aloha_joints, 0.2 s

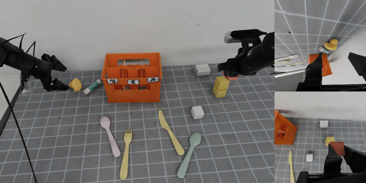R joints 6 105 -75 0 29 2, 471 -253 135, 54 7 -84, 8 -100 -3, 28. L joints 15 137 -112 -39 65 -74, 530 315 76, 33 -51 -79, 94 28 21, 78. Camera 11 31 568, 67 3 -74, -1 -100 -4
[0.262, 2.395, -1.961, -0.672, 1.131, -1.300, 0.78, 0.097, 1.831, -1.304, -0.001, 0.514, 0.036, 0.28]

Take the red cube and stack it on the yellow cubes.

[0.262, 2.406, -1.979, -0.645, 1.144, -1.330, 0.79, 0.101, 1.841, -1.292, -0.035, 0.486, 0.030, 0.22]
